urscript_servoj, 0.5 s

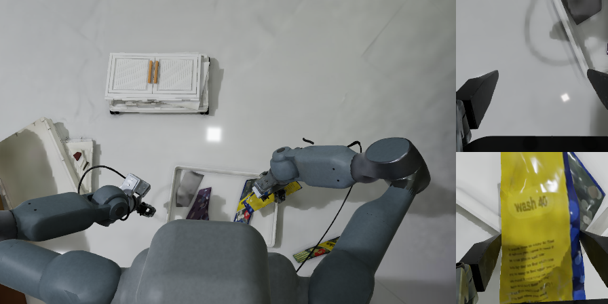R joints 16 58 -104 90 14 -17 -34, 347 -156 94, -6 8 -100, 81 58 0, 75. L joints 4 -16 83 -117 -87 30 -29, 272 275 152, 18 -9 -98, -47 -88 -1, 83. Camera 36 -27 1518, 30 2 -95, 5 -100 0
servoj([0.2759, 1.0061, -1.8188, 1.5706, 0.2476, -0.2909, -0.5980]) # right
rq_move(67) # right
servoj([0.0710, -0.2851, 1.4517, -2.0368, -1.5257, 0.5158, -0.5055]) # left
rq_move(45) # left

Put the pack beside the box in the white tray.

servoj([0.2414, 1.3748, -1.8167, 1.4651, -0.0399, -0.0586, -0.7515]) # right
rq_move(101) # right
rq_move(44) # left
